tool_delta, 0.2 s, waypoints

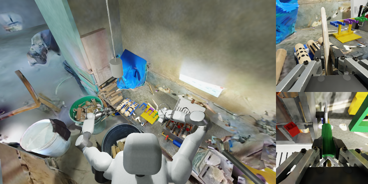R 343 1176 686, 32 83 46, -81 -1 58, 22. L -247 1175 767, 85 24 47, 49 0 -87, 15. Camera 1335, 1 74 67, 100 -1 0

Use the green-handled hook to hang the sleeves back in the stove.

R504499507500500500478 L500500500500500500485
